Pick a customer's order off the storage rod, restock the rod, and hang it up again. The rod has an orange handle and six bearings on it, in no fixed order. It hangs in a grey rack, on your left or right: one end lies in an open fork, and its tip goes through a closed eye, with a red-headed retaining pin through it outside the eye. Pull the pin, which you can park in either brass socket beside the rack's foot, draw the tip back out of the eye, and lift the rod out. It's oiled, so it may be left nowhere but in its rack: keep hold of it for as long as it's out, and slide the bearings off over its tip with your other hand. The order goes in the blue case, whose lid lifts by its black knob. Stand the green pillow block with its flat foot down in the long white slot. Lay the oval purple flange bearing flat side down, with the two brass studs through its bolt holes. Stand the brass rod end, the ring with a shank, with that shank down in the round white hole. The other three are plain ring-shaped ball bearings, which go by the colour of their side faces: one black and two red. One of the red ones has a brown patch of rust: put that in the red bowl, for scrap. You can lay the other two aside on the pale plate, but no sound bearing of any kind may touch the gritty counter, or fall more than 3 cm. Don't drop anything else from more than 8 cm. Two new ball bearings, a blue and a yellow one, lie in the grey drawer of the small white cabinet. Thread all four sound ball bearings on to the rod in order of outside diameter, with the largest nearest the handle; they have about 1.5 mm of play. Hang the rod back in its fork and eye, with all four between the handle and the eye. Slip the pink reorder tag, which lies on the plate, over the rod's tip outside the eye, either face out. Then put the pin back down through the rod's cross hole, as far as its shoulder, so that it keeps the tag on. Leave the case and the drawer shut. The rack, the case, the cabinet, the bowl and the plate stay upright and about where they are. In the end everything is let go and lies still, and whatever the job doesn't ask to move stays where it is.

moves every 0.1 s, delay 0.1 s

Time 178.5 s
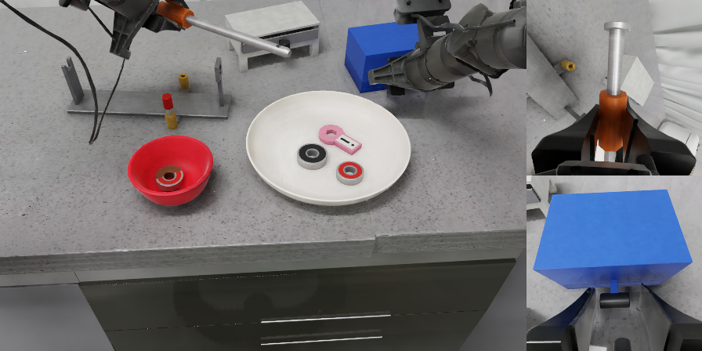C546 R556612420480567572597504523047 L472582407540572557537431562024

R499497499
R499498500
R499498500
R499498500
hold
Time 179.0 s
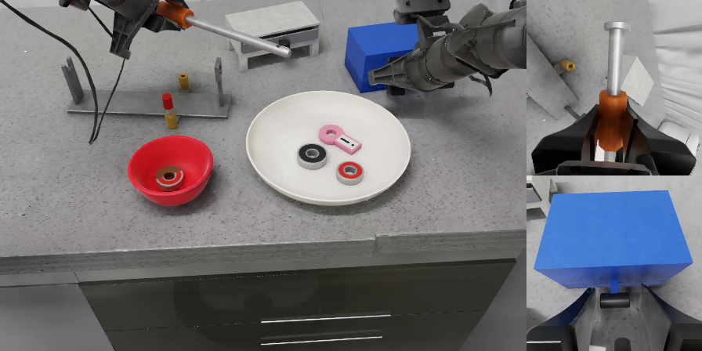C546 R556612420480567572597504524047 L472582407540572557537431562024

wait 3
R501492492
R503486485
R496476474500499500489
R490472465500498500489
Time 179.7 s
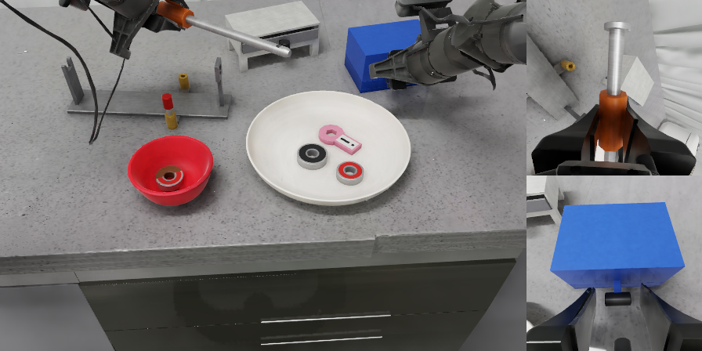C546 R555605417478565573597504525043 L472582407540572557537431562024

R478476471499497500493
R469482482499497500500
R467490490499497501500
R466494500
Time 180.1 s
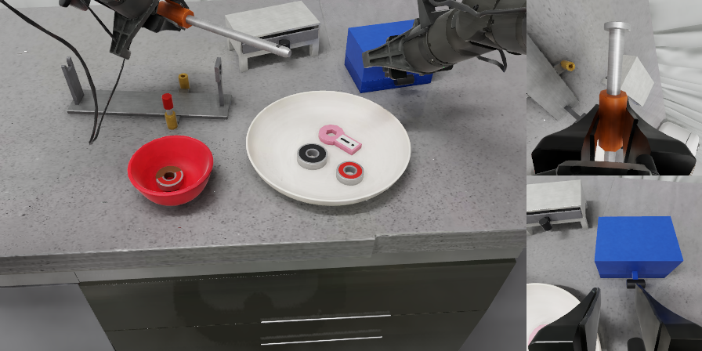C546 R548597410476564573596504528036 L472582407540572557537431562024

R463493508501498501500
R464493512502498501500
R464500517
R464506520500498499500
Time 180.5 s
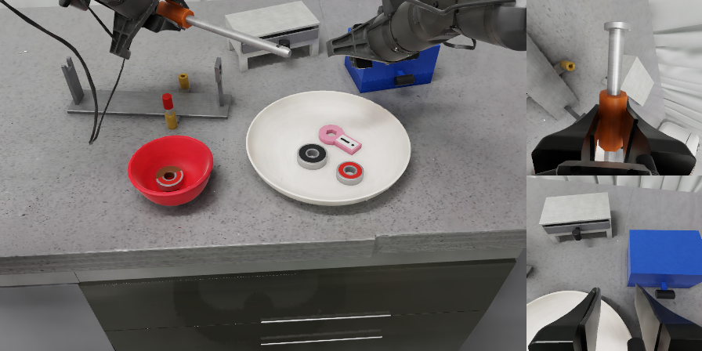C546 R534591411472562573595505532036 L472582407540572557537431562024

R466508522501498499500
R467510525501497499500
R469511527502497500500
R472511527502497500500
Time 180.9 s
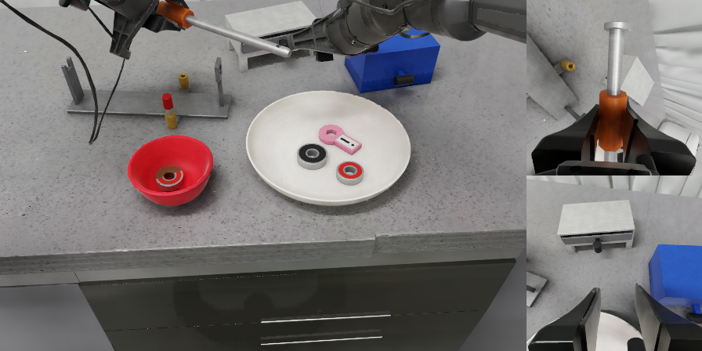C546 R523593417470562572594505534036 L472582407540572557537431562024

R482508520
R487507518502498499500
R490507518503499499500
R491507518503498499500
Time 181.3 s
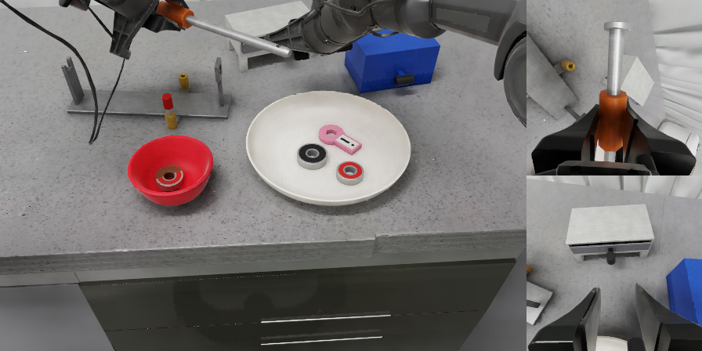C546 R516597423469562572593505536036 L472582407540572557537431562024

R492507516503498499500
R493503514503498499500
R494500513504499500500
R494499512504499500500
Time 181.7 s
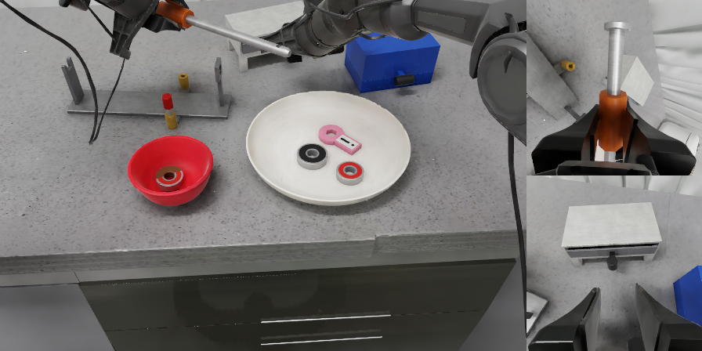C546 R514600426469563571593505537036 L472582407540572557537431562024

R494500511504498500500
R494499511504498500500
R494498510504498500500
R496496508504499500500
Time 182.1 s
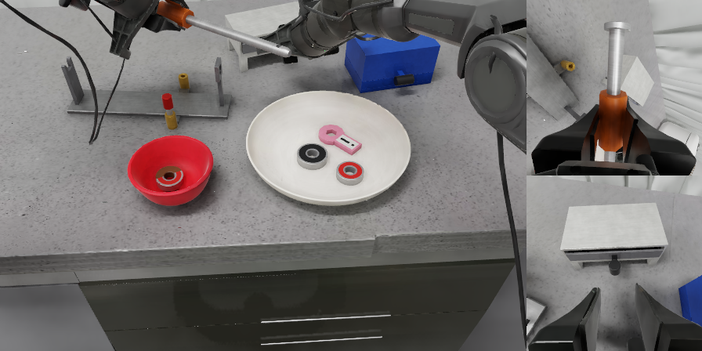C546 R513602428468563571593505537036 L472582407540572557537431562024

R497494506504499500500
R498494505504499500500
R498494505504499500500
R498494505504499500500
R498494504504499500500
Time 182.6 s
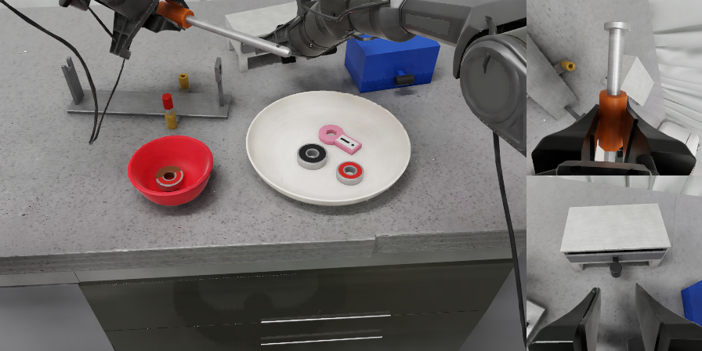C546 R512602429468563571593505538036 L472582407540572557537431562024

R499494504504499500500
R499496502
R500498501
hold
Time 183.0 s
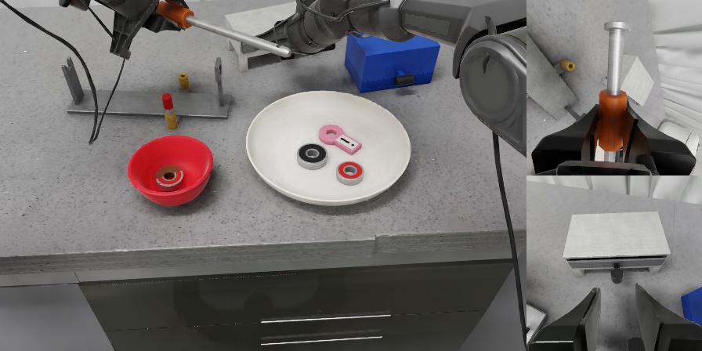C546 R511600430467560573592504538036 L472582407540572557537431562024

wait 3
R500505505
R498509510
R498508509
R497507511
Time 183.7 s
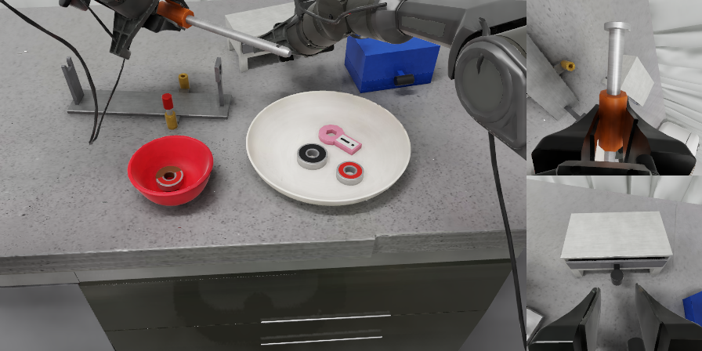C546 R511603432467561572592504539036 L472582407540572557537431562024

R497505511
R497503512
R498501509
R498500508
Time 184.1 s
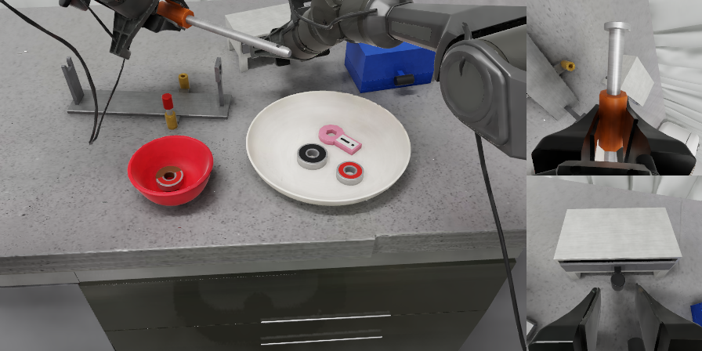C546 R510605434467561572592503539036 L472582407540572557537431562024

R498500508
R498501509
R498501509
R499500508
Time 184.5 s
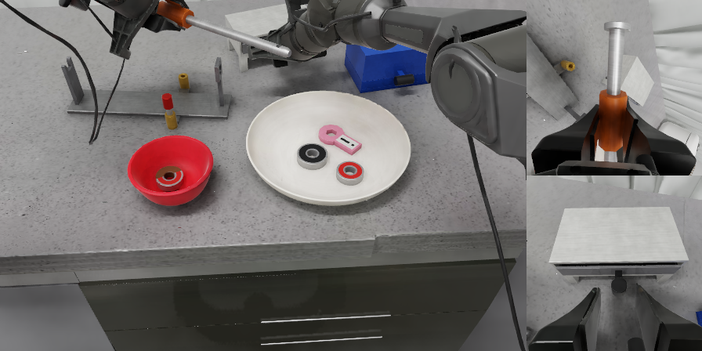C546 R509608436467561572592503539036 L472582407540572557537431562024

R499498506
R500495504
R501494503
R501494502
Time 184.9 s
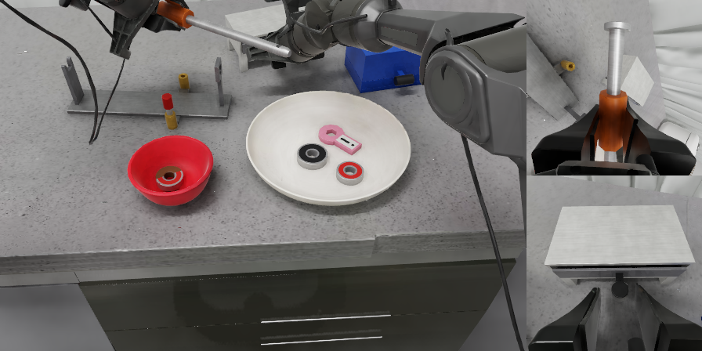C546 R508608437467561572592503540036 L472582407540572557537431562024

R501494502
R501494502
R501494502501501501487
R501496502500501500487
R502497501500501500493
hold
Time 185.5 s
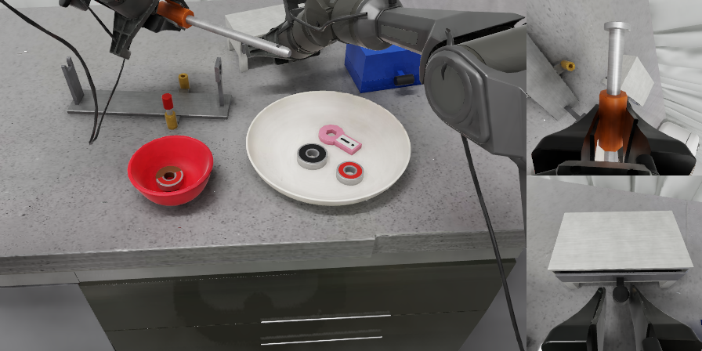C546 R508607438466560573592503539024 L472582407540572557537431562024

R502502499
R502502499
R502502499499500500476
R501501500500500500476
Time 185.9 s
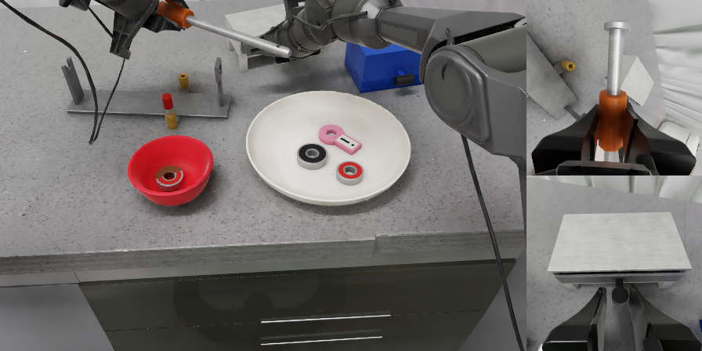C546 R509607438467560573592503539015 L472582407540572557537431562024

R499501499500499500485
R500501499500500500485
R500501500500500500485
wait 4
R503501488
R506502477
R508503471
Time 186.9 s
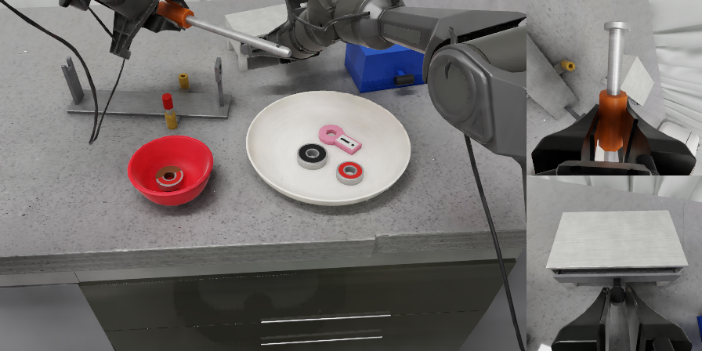C546 R510607435467560573592503539016 L472582407540572557537431562024

R507503473
R506503478
R504502487
R503503490
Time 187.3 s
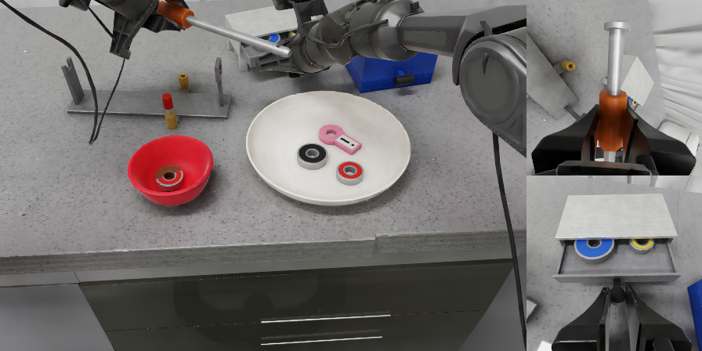C546 R512607427467560573592503539016 L472582407540572557537431562024

R503503490
R503503490
R503503491499500500490
R503503492
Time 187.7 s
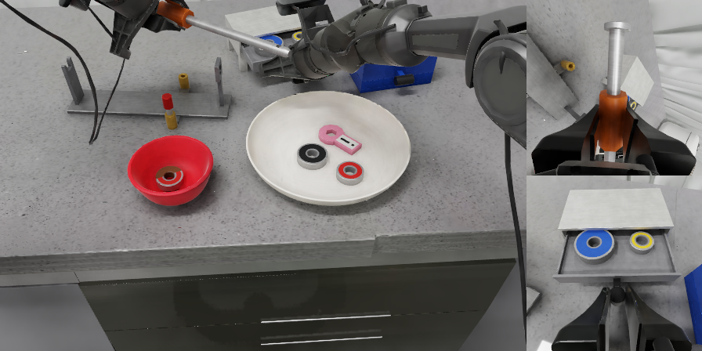C546 R514607424467560573592503539016 L472582407540572557537431562024

R503503492
R503503491
R502503494
R501503497
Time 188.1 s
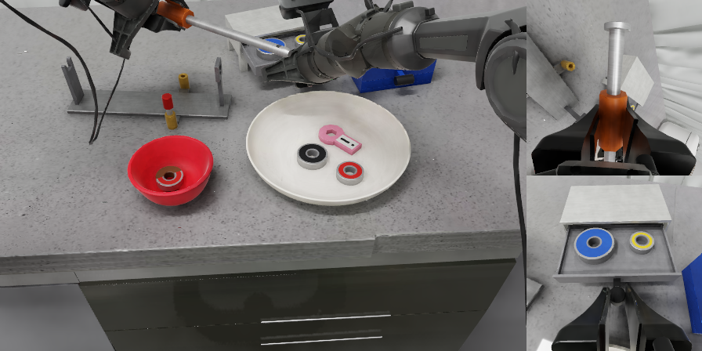C546 R514607422467560573592503539016 L472582407540572557537431562024

R500503499
R500503499
R500503499
R500503499
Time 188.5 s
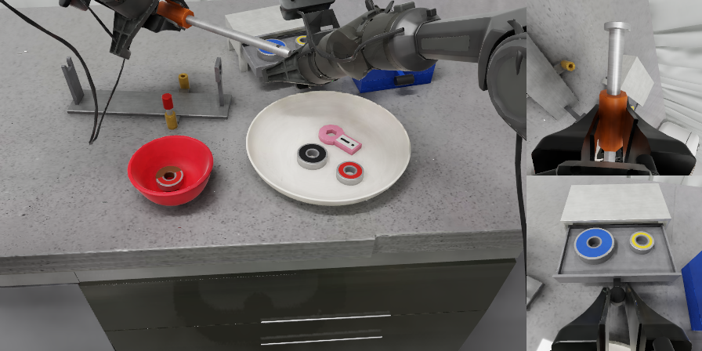C546 R515607421467560573592503539016 L472582407540572557537431562024

R500502499
R500502500499500500521
R500502500499500500521
R500502500500500500516
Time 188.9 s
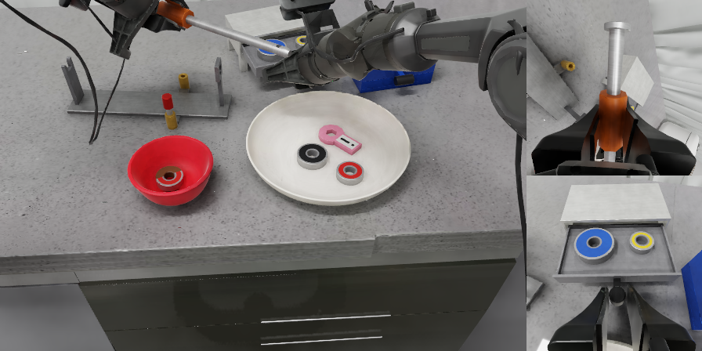C546 R514607421467560573592504539033 L472582407540572557537431562024

R501502500
hold
hold
hold
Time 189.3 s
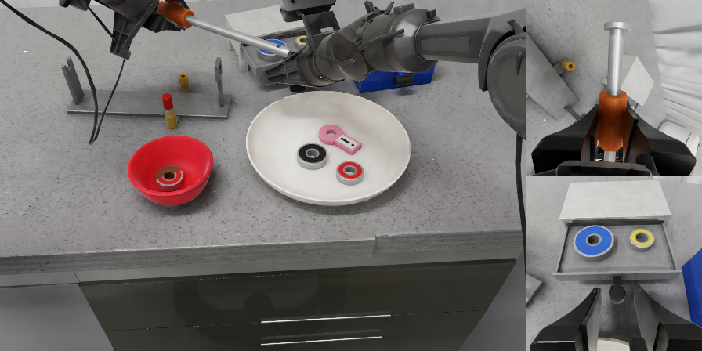C546 R515607421467560573592504539035 L472583407540572557537431562024

hold
hold
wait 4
R500488500
R500475499
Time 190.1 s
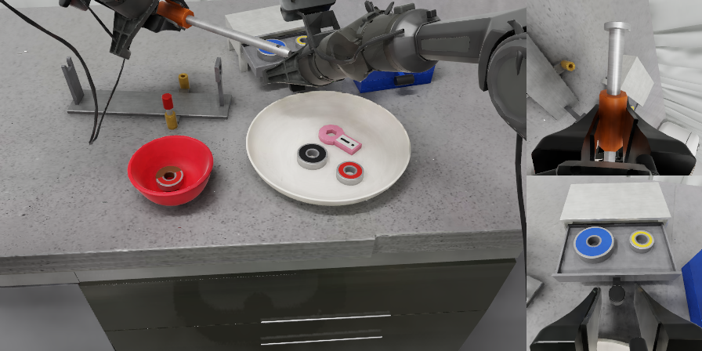C546 R515607421467560573592503539035 L472583407540572557537431562024

R510460507499498499525
R518448514498497499525
R505458522497495498513
R487473523497495499500
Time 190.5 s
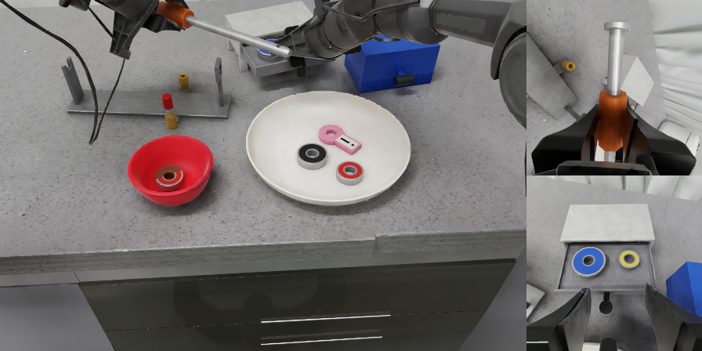C546 R518594426466561572591503541059 L472583407540572557537431562024

R475488522496495499500
R479500513496497500500
R478506506497497500500
R478506502498497500500
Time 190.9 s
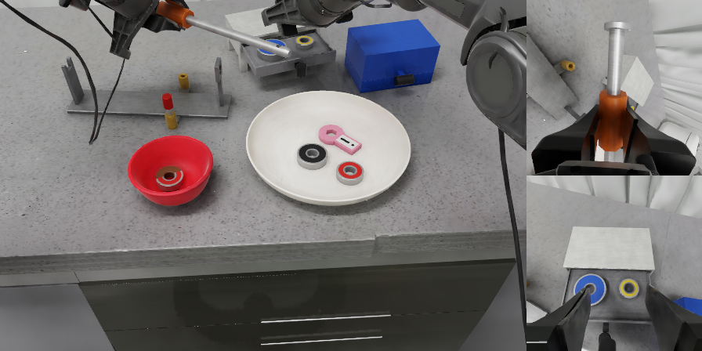C546 R513593432465564569590503543059 L472583407540572557537431562024

R478504502499497500500
R480503501499497501500
R483500500
R485499500
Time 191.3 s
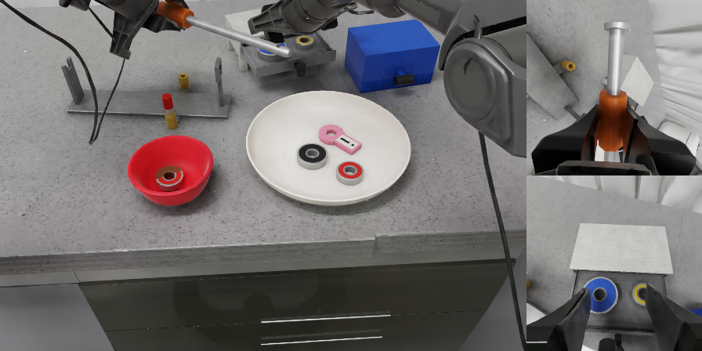C546 R508597434464565567589503545059 L472583407540572557537431562024

R485497500499498501500
R485497499
R486497499
R487496498
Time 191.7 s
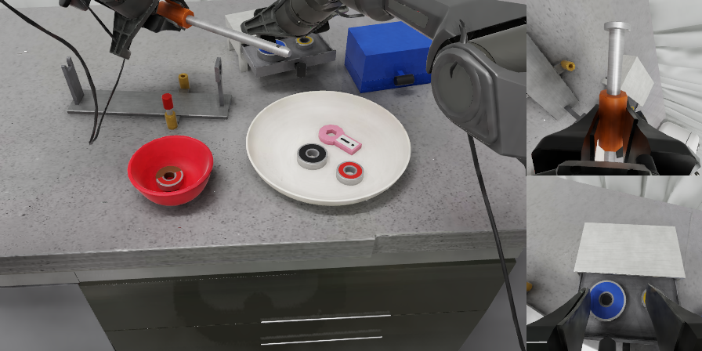C546 R505599435463566566589503546059 L472583407540572557537431562024

R490495498
R492493497
R493492497
R494491497
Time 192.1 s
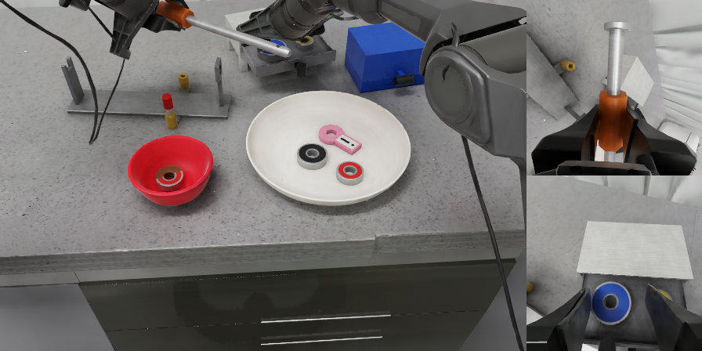C546 R504600435463566566589503546059 L472583407540572557537431562024

R494491497
R494492497
R494493497
R496495497
R498495498
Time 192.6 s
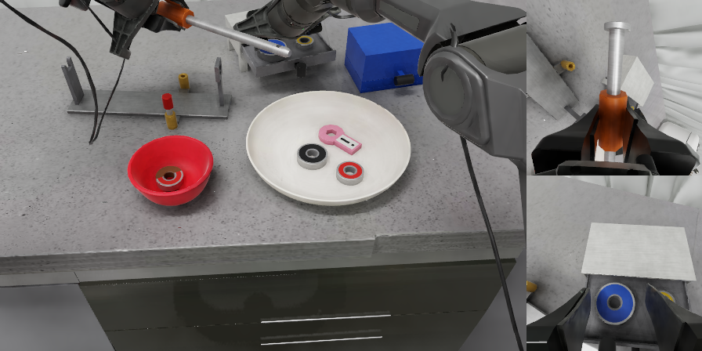C546 R503599434463566565588503547059 L472583407540572557537431562024

R500496499
R500496500
R500496500
R500498500
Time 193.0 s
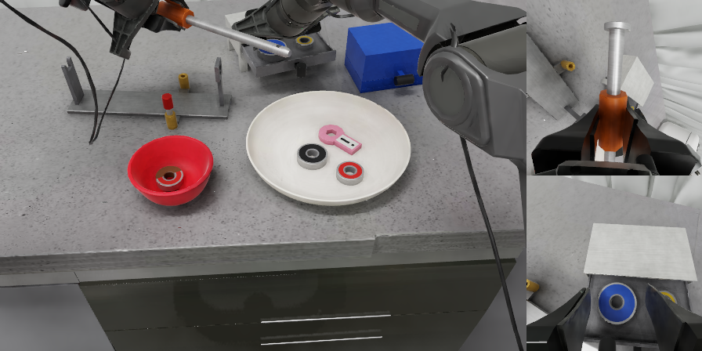C546 R502598434463566565588503547059 L472583407540572557537431562024

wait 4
R500503500499500500500
R500507500
R500511500498500499500
R499515500497500499500
R499517500497500498500
R500516500497500499500
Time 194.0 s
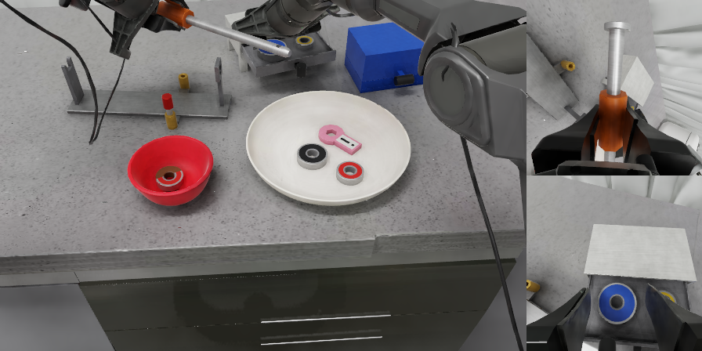C546 R502599434463566565588504547059 L472583407540572557537431562024

R500517500497500499500
R500517500497500498500
R500519500497499498500
R500520500496500498500
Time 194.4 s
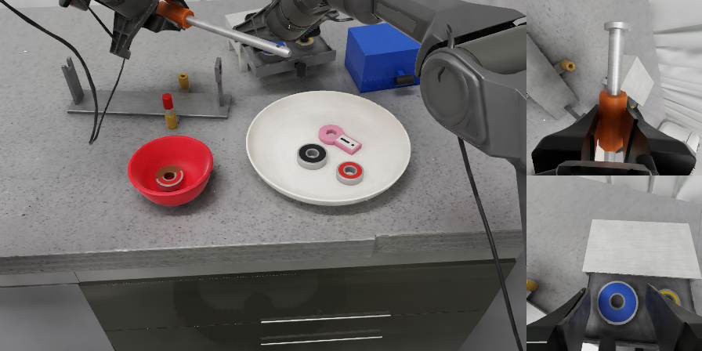C546 R502601434463567564589504546059 L472583407540572557537431562024

R500517500497499498500
R500513500
R500510500
R500508500
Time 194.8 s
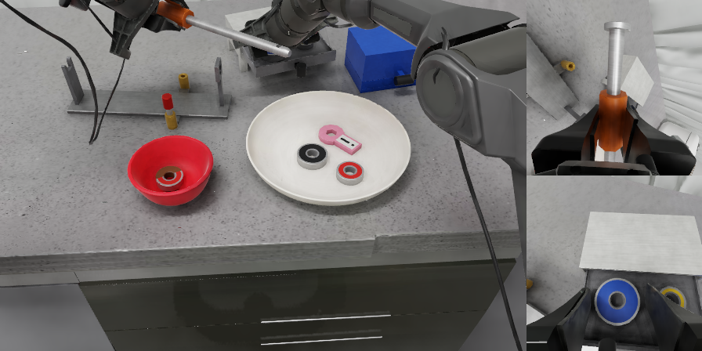C546 R502604434464568563589504546059 L472583407540572557537431562024

R500508500
R500508500
R500507499
R500504499499500499496
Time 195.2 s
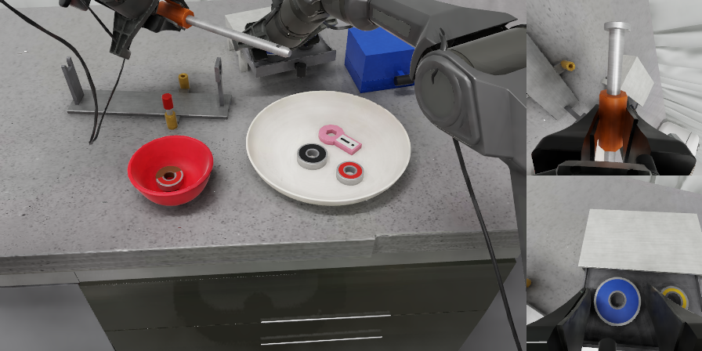C546 R502605434464569563588504547059 L472583407540572557537431562024

hold
hold
hold
hold
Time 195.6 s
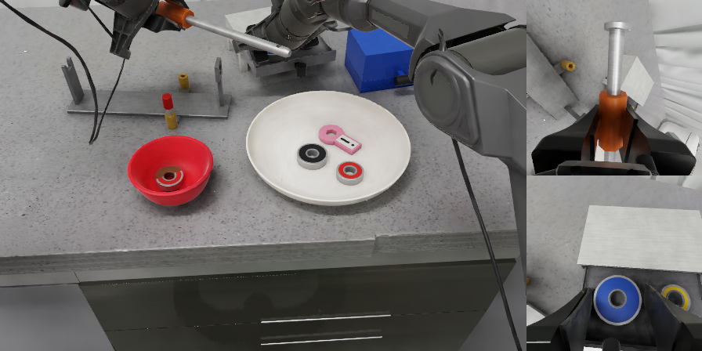C546 R502606434464570562588504547056 L472583407540572557537431562024

hold
R500500500500500500460
R500500500500500500460
R500500500500500500460
R500500501500500500460
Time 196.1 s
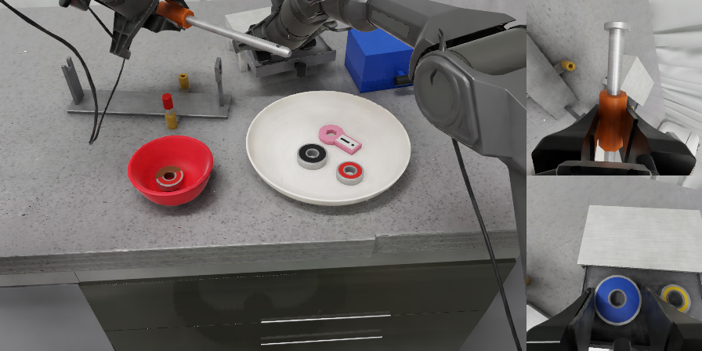C546 R502606434464570562588504547047 L472583407540572557537431562024

R500500500500500500460
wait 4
R500491500
R500483500
R501475500
